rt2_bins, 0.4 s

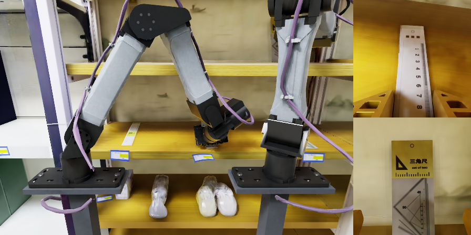R 383 -415 370, 99 -1 12, -1 -100 -1, 92. L 267 -101 14, 88 3 -47, 9 -99 9, 34. Camera -413 2 293, 96 0 -29, 0 -100 0

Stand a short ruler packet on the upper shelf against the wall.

0 128 128 128 128 128 128 0 127 123 143 130 115 101 175
